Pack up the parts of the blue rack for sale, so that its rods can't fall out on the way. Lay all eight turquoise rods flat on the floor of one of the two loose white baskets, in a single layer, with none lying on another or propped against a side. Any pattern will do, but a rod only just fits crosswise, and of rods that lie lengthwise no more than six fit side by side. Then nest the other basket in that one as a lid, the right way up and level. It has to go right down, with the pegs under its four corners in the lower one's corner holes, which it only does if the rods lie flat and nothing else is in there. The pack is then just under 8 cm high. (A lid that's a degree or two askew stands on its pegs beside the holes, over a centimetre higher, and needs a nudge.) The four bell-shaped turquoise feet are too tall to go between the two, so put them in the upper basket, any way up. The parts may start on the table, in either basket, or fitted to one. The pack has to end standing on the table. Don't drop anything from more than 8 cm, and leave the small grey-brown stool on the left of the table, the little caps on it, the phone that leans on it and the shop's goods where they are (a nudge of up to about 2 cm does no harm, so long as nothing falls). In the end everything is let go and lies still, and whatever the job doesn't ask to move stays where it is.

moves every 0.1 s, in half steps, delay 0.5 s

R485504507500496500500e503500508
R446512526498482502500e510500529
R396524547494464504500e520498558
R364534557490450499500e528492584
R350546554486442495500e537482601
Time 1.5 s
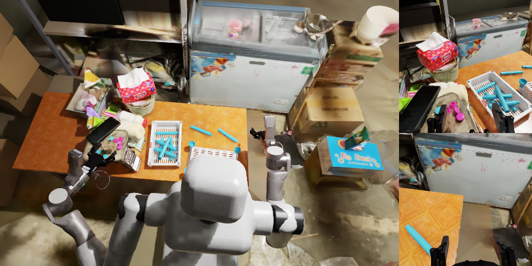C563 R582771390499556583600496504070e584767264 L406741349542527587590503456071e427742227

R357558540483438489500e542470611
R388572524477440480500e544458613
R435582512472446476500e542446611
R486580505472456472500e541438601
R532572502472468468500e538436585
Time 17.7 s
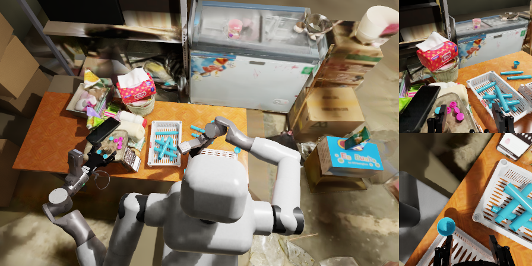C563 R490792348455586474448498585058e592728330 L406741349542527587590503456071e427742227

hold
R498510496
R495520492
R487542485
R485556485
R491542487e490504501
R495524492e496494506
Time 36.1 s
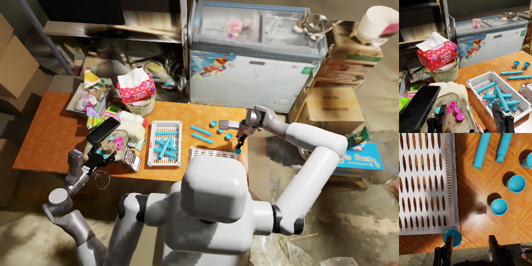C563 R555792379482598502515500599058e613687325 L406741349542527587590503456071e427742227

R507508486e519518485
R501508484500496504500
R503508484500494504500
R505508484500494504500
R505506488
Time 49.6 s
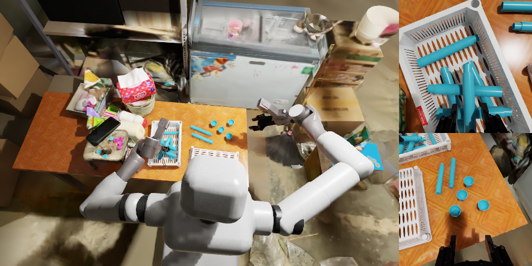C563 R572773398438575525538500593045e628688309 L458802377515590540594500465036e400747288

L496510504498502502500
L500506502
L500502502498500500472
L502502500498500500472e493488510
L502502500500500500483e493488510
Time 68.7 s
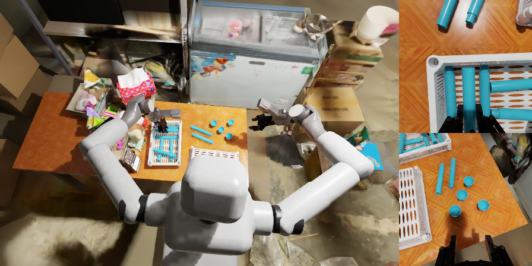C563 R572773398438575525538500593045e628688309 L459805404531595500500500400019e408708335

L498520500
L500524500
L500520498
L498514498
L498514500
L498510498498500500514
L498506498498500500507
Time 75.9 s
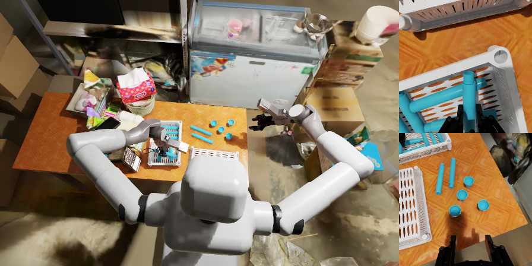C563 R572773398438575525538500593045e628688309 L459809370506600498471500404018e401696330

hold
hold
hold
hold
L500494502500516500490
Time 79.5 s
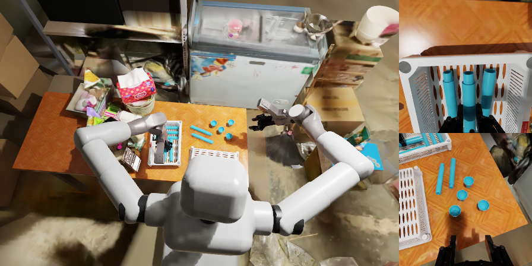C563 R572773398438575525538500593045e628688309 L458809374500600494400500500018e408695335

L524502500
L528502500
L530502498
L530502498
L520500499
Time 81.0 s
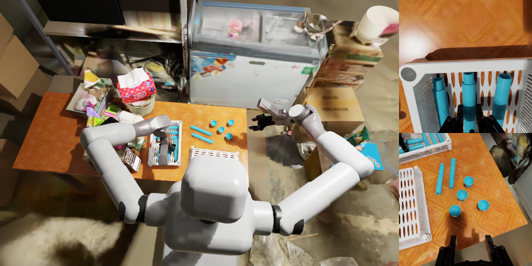C563 R572773398438575525538500593045e628688309 L461814374500600494400500500018e410699337

L480500497
L476500498
L482500499498498500514
L492500499498498500509
L498500500500498500505
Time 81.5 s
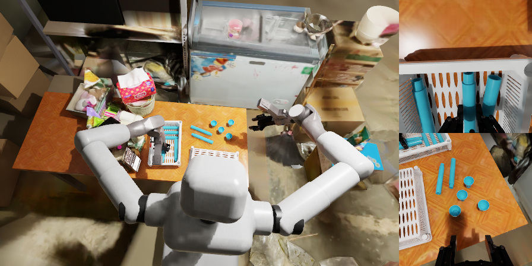C563 R572773398438575525538500593045e628688309 L454814374500600494400500500018e406699334

hold
hold
hold
L500490500
L500482500
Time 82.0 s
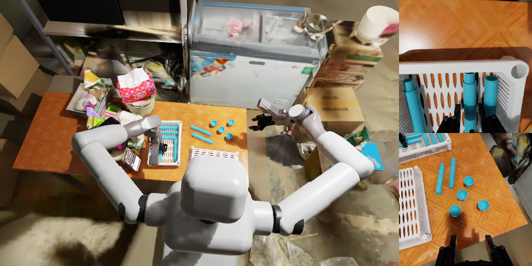C563 R572773398438575525538500593045e628688309 L451814374500600493400500499027e405698333

L500474500
L500472500
L502470502
L502470502
L502474502
L502474502500502500514
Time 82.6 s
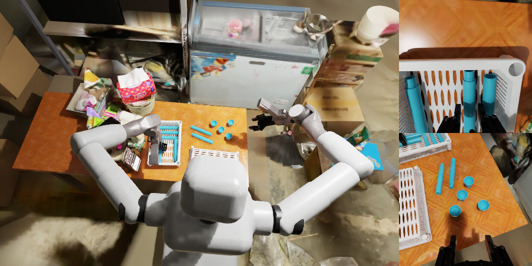C563 R572773398438575525538500593045e628688309 L450811374500600493400500499026e404697332

L502472500500502500514
L504470502500500500509
L504468502
L502468502
L502468502
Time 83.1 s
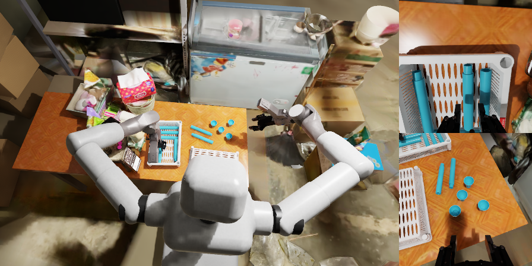C563 R572773398438575525538500593045e628688309 L450804374500600493400500499031e402694330

L502480502
L502492502
hold
hold
hold
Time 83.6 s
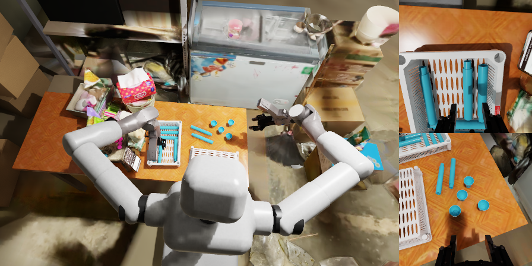C563 R572773398438575525538500593045e628688309 L450797374499600493400499499040e401691329

hold
L504500504502498498500e502500500
L515502517504492498500e507502509
L528504532506484500500e521502519
L543506545506478498500e532504530
L556506556508472499500e542506537
L564508565510466499500e551508542
L576508565510462499500e559510544
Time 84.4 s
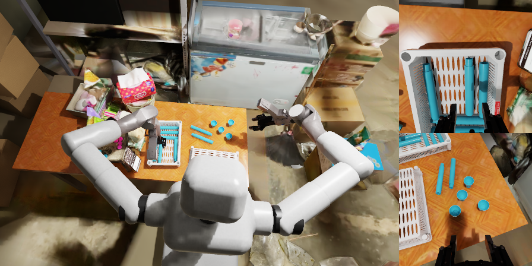C563 R572773398438575525538500593045e628688309 L451796375501600494400500497040e402690329

L578510564508458499500e565512543
L586510556508454499500e571516541
L587512548506452498500e575518539
L592512534502454498500e580520536
L587514522500454500500e580522530
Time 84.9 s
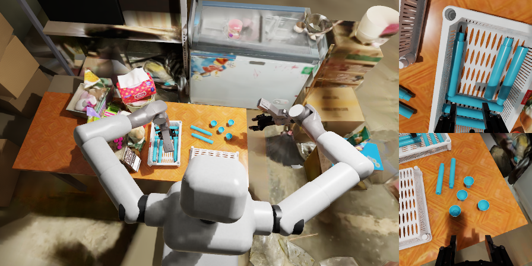C563 R572773398438575525538500593045e628688309 L466797390503600503405503468040e413691338

L588514508496456500500e579522524
L582514496494458500500e575522517
L575512489494462502500e567522513
L566512480492468501500e560520508
L556512478492474499500e550516505
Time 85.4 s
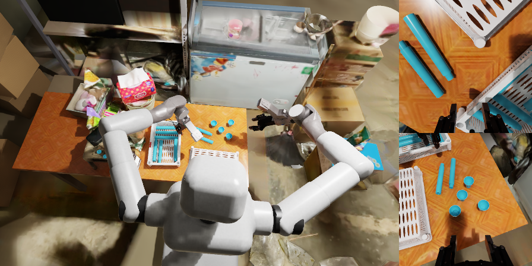C563 R572773398438575525538500593045e628688309 L486798401502600508425507434040e429695346

L539508483494480502500e536512502
L523506490498490502500e522508502
L512504495e510504501
L502504498
L500504498
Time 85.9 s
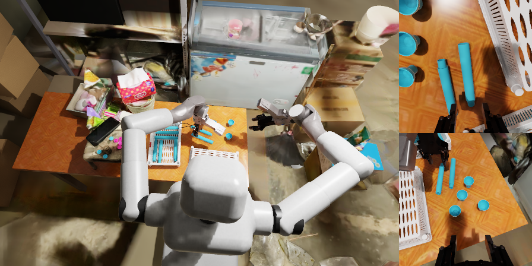C563 R572773398438575525538500593045e628688309 L506801398500600502455501411040e446699350

L500504498
L500504498
L500504498
L500504498
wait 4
L502512500
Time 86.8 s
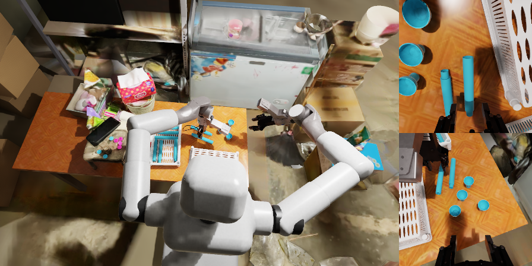C563 R572773398438575525538500593045e628688309 L509801397500600501459500409040e450701351

L502524498
L502522496
L500522498
L502526500
L500530498
L500530498
L500530500
L500524500
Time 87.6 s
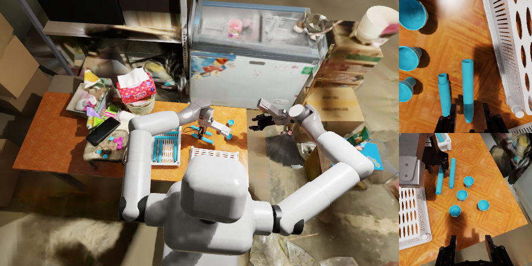C563 R572773398438575525538500593045e628688309 L509806396500600501459500409040e451703350

L500518500
L500516500
L500510500500500500469
L500504500498500500469
L500500500500500500480
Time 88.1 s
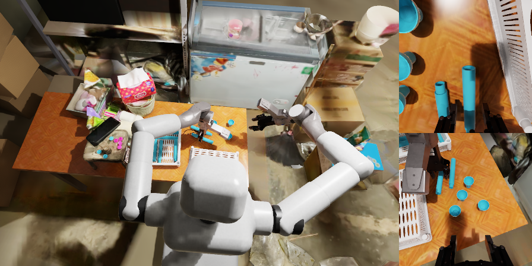C563 R572773398438575525538500593045e628688309 L510812396500600500459500409040e453707350

L502500500500500500491
L502500498500502500491
L500500500500502500491
L500490500
L500478500
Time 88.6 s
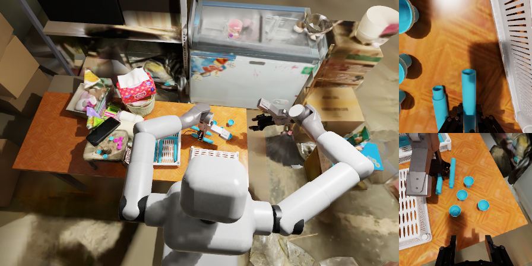C563 R572773398438575525538500593045e628688309 L509815396499600500460500409018e454709350

L498468502
L500466504
L502466504
L502466504
L500464504
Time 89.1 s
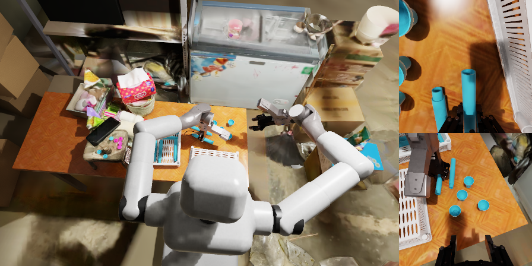C563 R572773398438575525538500593045e628688309 L510814396499600500459500409018e454708350

L500472504
L502486504
L500494502
L500496502
L500496502
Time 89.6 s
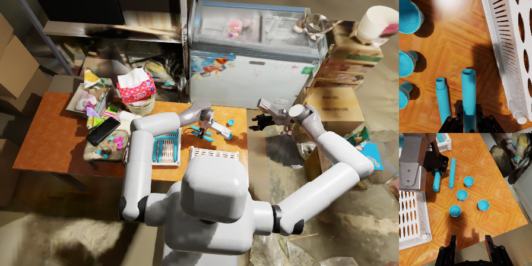C563 R572773398438575525538500593045e628688309 L510807396499600500459499409018e452704350

L500496504
L500496504
L500496502
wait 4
L496500504500502500490e496498500
L481496513504510500490e482492499
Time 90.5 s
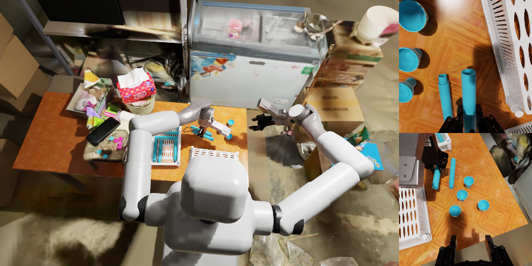C563 R572773398438575525538500593045e628688309 L509804396499600500459500409018e450702351

L458490523510522501490e464484500
L436486526512534503490e446474496
L422482521512542505490e436468492
L415478512510548505490e427464487
L408478496508554505490e419460480
L405480477504556504490e416460472
L405482457498556506490e416462466
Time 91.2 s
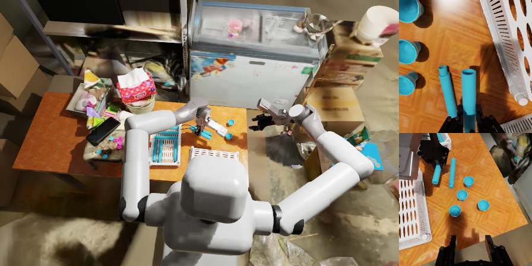C563 R572773398438575525538500593045e628688309 L504803399500600505448504415018e445700350

L410484442496554506490e421466460
L417486430492552505490e423472457
L425488421490548503490e431478455
L437490423490542501490e441480456
L447492428488534503490e452486463
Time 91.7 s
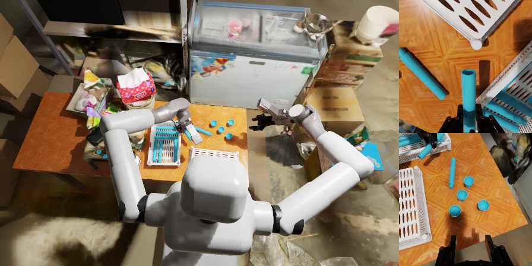C563 R572773398438575525538500593045e628688309 L480797397500599511412505454018e425690344

L462494445490524501490e466492472
L478496466496514500490e479496483
L489500485e493498491
L496502494
hold
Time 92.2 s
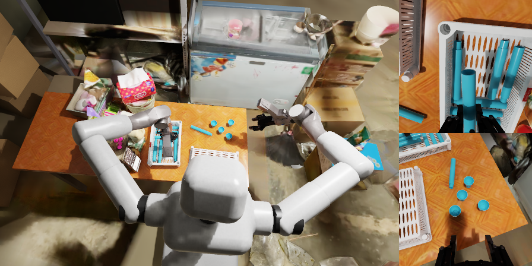C563 R572773398438575525538500593045e628688309 L463794379500600503400500493018e409685335

hold
hold
L498512498
L496524498
L494532496
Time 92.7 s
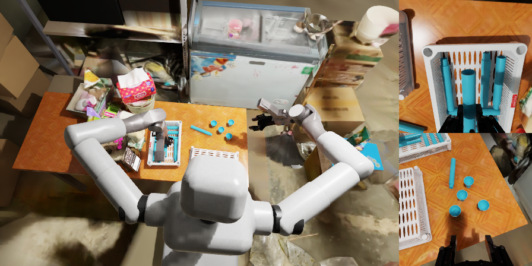C563 R572773398438575525538500593045e628688309 L460793375500600501400500499018e405684332

L494534496498500502490e494538502
L496524498e490538499
L500524498
L500528500
L498532498
L500532498
L498530498
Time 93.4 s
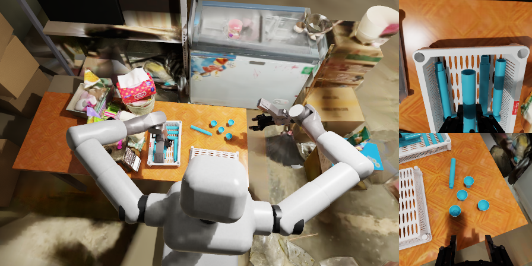C563 R572773398438575525538500593045e628688309 L459799375499600501400499500018e405688332

L498530498e502526502
L500532498e502528502
L502532498
L500526500
L502520500
